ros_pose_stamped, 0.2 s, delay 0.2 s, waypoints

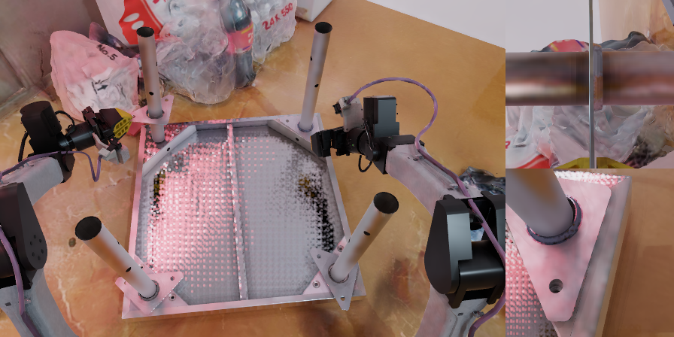R 534 -210 126, 66 34 -67, 36 -93 -11, 94. L 542 295 186, 61 -78 -14, -6 13 -99, 2. Camera -17 -5 831, 54 0 -84, 0 -100 0
right_pose: {position: {x: 0.5343, y: -0.2095, z: 0.1262}, orientation: {x: -0.901, y: -0.146, z: -0.389, w: 0.125}}
right_gripper: {position: 0.0944}
left_pose: {position: {x: 0.5423, y: 0.2945, z: 0.1863}, orientation: {x: -0.236, y: 0.718, z: -0.615, w: 0.225}}
left_gripper: {position: 0.0020}

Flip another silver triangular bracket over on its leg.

right_pose: {position: {x: 0.5339, y: -0.2089, z: 0.1226}, orientation: {x: -0.902, y: -0.143, z: -0.389, w: 0.123}}
left_pose: {position: {x: 0.5223, y: 0.2746, z: 0.2863}, orientation: {x: -0.284, y: 0.701, z: -0.591, w: 0.280}}
left_gripper: {position: 0.0000}
